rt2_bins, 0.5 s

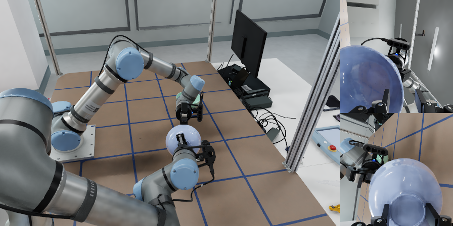R 511 12 222, 22 84 -49, 13 -53 -84, 53. L 538 122 243, -23 -93 28, 8 27 96, 38. Camera 315 -687 915, 16 79 -59, 98 -20 0

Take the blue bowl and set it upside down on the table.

0 125 126 107 63 145 125 219 133 150 123 141 125 128 145
